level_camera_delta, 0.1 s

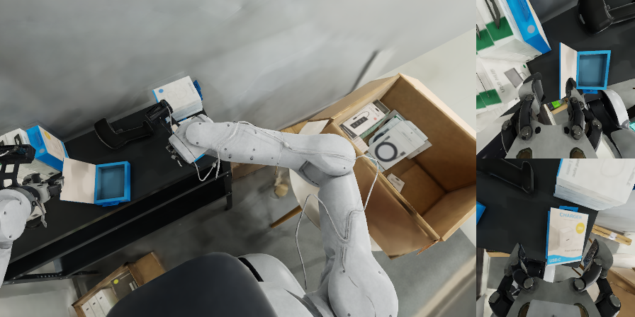R -171 778 370, -31 85 43, 73 -8 68, 120. L -509 711 199, -17 82 55, 98 12 13, 43. Camera 862, 0 94 35, 100 0 0

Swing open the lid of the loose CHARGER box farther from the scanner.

R500500500500500500501 L500498501500500500499
